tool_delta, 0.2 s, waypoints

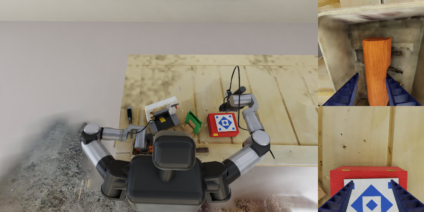R 456 1137 636, -2 93 35, 100 0 5, 69. L -107 1228 404, 8 99 12, -16 13 -98, 48. Camera 1269, -1 86 51, 100 2 0

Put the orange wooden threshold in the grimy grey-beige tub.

R500500500500500500501 L500502501500500500501
